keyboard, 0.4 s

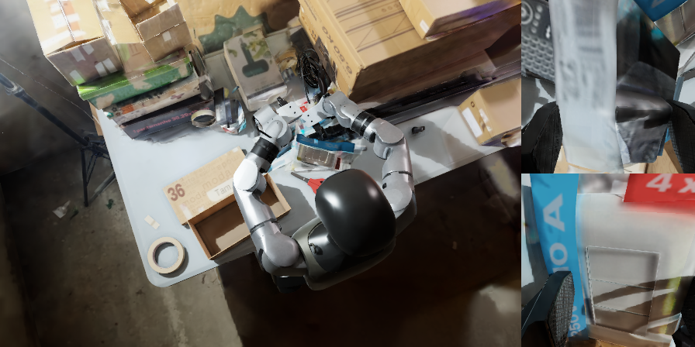R 197 1040 511, -11 91 39, -55 -38 74, 60. L 52 951 378, 19 97 12, 60 -2 -80, 62. Camera 1072, 0 96 27, 100 0 0

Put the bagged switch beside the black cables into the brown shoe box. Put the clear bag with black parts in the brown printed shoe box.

R> r3 s1 x41 L> a6 r3 s6 i2 e1 l1 x40
